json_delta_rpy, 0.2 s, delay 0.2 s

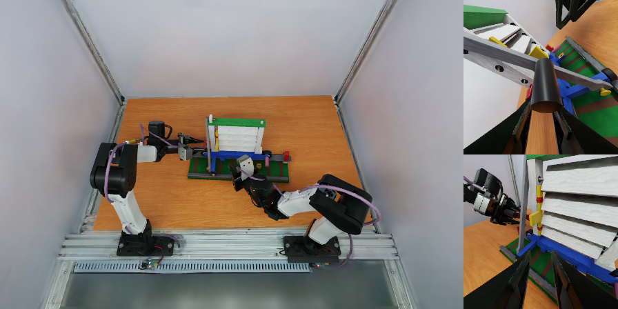R 271 -21 137, 83 52 -20, 53 -85 1, 31. L 373 117 121, 20 -96 -22, -65 4 -76, 28. Camera -173 -9 944, 52 0 -85, 0 -100 0

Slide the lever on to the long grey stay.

{"left": {"position": {"x": 0.2, "y": -0.4, "z": 0.7}, "rotation": {"roll": -0.1, "pitch": -0.3, "yaw": -0.1}, "grip": 0.29}}
